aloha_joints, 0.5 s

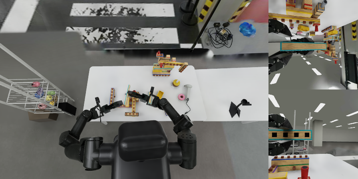R joints -30 -20 45 -58 -101 38 34, 469 70 188, 37 93 3, 4 2 -100, 31. L joints -9 48 -30 -76 100 45 -46, 380 137 182, 39 -92 -1, -3 -3 100, 48. Camera 47 22 1337, 37 0 -93, -2 -100 -1
[-0.149, 0.830, -0.519, -1.329, 1.742, 0.791, -0.796, 0.45, -0.517, -0.349, 0.790, -1.019, -1.762, 0.666, 0.598, 0.29]

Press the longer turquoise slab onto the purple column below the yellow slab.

[-0.160, 0.812, -0.520, -1.333, 1.751, 0.791, -0.769, 0.47, -0.515, -0.341, 0.793, -1.017, -1.760, 0.662, 0.601, 0.00]
